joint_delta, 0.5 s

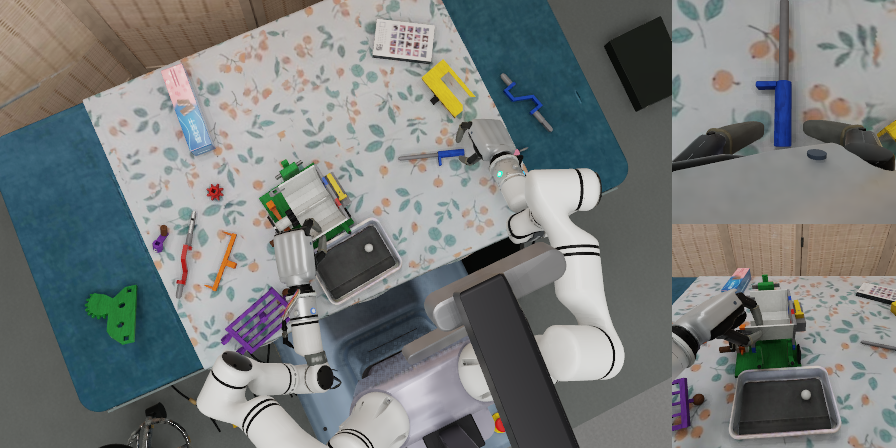R joints 65 -83 -31 -93 -13 67 18, 417 -330 39, 12 51 -85, 94 -34 -7, 31, tips -11 70 130, -10 125 137, -17 87 82, -34 86 77, -53 91 74. L joints -53 -108 7 -95 50 99 17, 374 50 123, 24 -69 -68, 94 -2 34, 3, tips -5 80 130, -3 110 136, 7 85 85, 25 87 81, 44 93 78. Camera 255 77 1385, 10 -5 -99, -44 -90 0

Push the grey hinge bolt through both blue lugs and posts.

R496466508532516497493507t500500500i500500500m500500500 L500501499499500499500497t500499500i500500500
